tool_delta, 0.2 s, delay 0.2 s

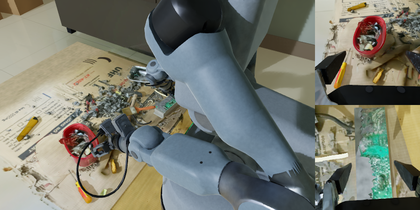R 86 852 975, 30 89 36, 77 0 -64, 81. L -206 683 543, -61 61 51, 64 0 77, 101. Camera 892, 0 68 73, 100 0 0

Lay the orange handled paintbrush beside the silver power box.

R507499485500500500502
